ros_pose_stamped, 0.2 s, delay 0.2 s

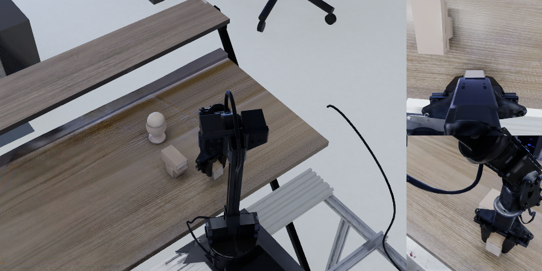R 183 -100 49, -2 1 -100, 8 -100 -1, 30. Camera -451 414 1032, 54 -41 -73, -61 -79 0
pose: {position: {x: 0.1831, y: -0.1001, z: 0.0495}, orientation: {x: -0.999, y: -0.041, z: 0.009, w: 0.004}}
gripper: {position: 0.0305}

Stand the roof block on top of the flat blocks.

pose: {position: {x: 0.1838, y: -0.1004, z: 0.0534}, orientation: {x: -0.999, y: -0.041, z: 0.002, w: -0.003}}
gripper: {position: 0.0237}
